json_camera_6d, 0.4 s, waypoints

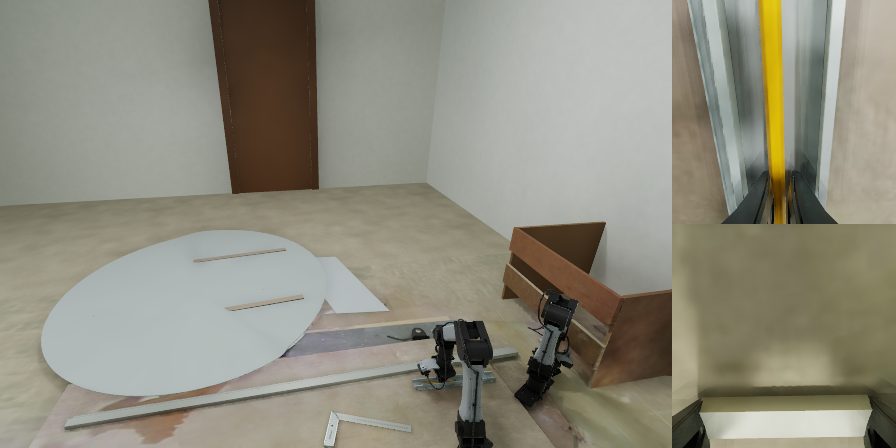R 924 657 1568, 0 92 40, -5 40 -92, 74. L 435 649 1458, 0 92 40, -12 -39 91, 11. Camera 1242, 0 -92 -40
{"right": {"position": [0.924, 0.657, 1.568], "rotation": [0.999, 0.020, -0.042, -0.046, 0.400, -0.915], "gripper": 0.074}, "left": {"position": [0.435, 0.649, 1.458], "rotation": [-0.993, 0.050, -0.109, -0.120, -0.393, 0.912], "gripper": 0.011}}

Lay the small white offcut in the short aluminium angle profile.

{"right": {"position": [0.913, 0.607, 1.532], "rotation": [0.999, 0.015, -0.044, -0.046, 0.399, -0.916], "gripper": 0.063}, "left": {"position": [0.425, 0.607, 1.429], "rotation": [-0.993, 0.050, -0.108, -0.120, -0.394, 0.911], "gripper": 0.011}}
